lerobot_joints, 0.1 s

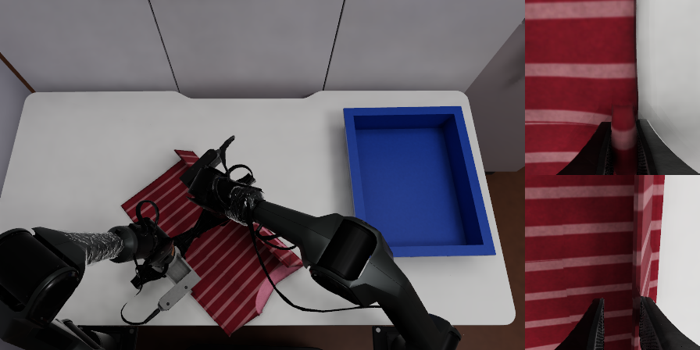R joints 57 131 -103 -13 68 16, 280 58 84, 13 -8 -99, 70 -70 15, 18. L joints -34 101 -30 8 24 95, 175 187 16, -1 1 -100, -69 72 1, 12. Camera 11 -16 951, 38 0 -93, 0 -100 0
{"right_j1.pos": 57.1, "right_j2.pos": 130.6, "right_j3.pos": -103.3, "right_j4.pos": -13.4, "right_j5.pos": 67.6, "right_j6.pos": 16.3, "right_grip.pos": 18, "left_j1.pos": -34.0, "left_j2.pos": 100.6, "left_j3.pos": -30.0, "left_j4.pos": 8.5, "left_j5.pos": 23.8, "left_j6.pos": 94.8, "left_grip.pos": 12}

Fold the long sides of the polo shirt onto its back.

{"right_j1.pos": 57.2, "right_j2.pos": 131.7, "right_j3.pos": -103.1, "right_j4.pos": -14.5, "right_j5.pos": 67.1, "right_j6.pos": 17.0, "right_grip.pos": 35, "left_j1.pos": -33.6, "left_j2.pos": 102.4, "left_j3.pos": -29.8, "left_j4.pos": 8.4, "left_j5.pos": 22.8, "left_j6.pos": 95.3, "left_grip.pos": 0}
